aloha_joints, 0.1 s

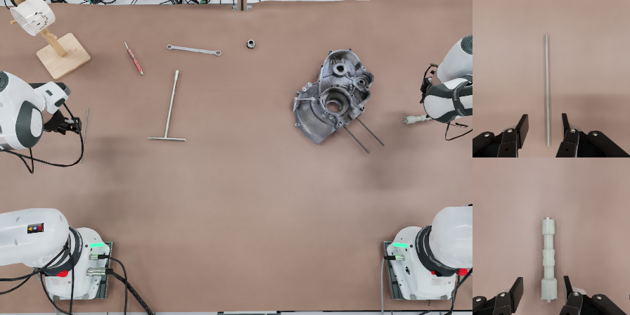R joints -13 6 3 -147 -27 155 96, 457 -615 85, 4 -21 -98, -99 -16 -1, 54. L joints 9 -10 -1 -166 2 164 5, 372 586 97, 12 2 -99, 4 -100 -1, 45. Camera -59 15 1046, 33 2 -94, 0 -100 -2
[0.158, -0.175, -0.018, -2.895, 0.028, 2.858, 0.091, 0.51, -0.222, 0.111, 0.054, -2.559, -0.471, 2.710, 1.684, 0.61]

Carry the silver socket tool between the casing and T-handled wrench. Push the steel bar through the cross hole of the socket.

[0.170, -0.016, -0.017, -2.877, 0.072, 2.992, 0.058, 0.34, -0.224, 0.202, 0.032, -2.546, -0.559, 2.773, 1.754, 0.50]
